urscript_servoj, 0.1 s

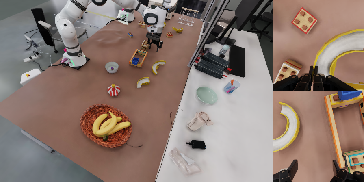R joints 55 45 -28 -79 16 117 123, 601 -125 123, 2 -14 -99, -100 9 -3, 75. L joints -70 10 55 -131 -11 136 8, 507 407 153, -1 0 -100, -23 -97 0, 4. Camera 851 -1151 851, -20 55 -81, 90 43 7
servoj([0.9659, 0.7893, -0.4913, -1.3790, 0.2734, 2.0503, 2.1455]) # right
rq_move(42) # right
servoj([-1.2175, 0.1773, 0.9590, -2.2912, -0.1946, 2.3677, 0.1403]) # left
rq_move(244) # left

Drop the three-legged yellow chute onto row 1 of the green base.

servoj([0.9353, 0.7849, -0.4943, -1.3891, 0.2963, 2.0631, 2.1341]) # right
rq_move(43) # right
servoj([-1.2717, 0.1700, 0.9381, -2.2934, -0.1889, 2.3705, 0.0282]) # left
rq_move(255) # left
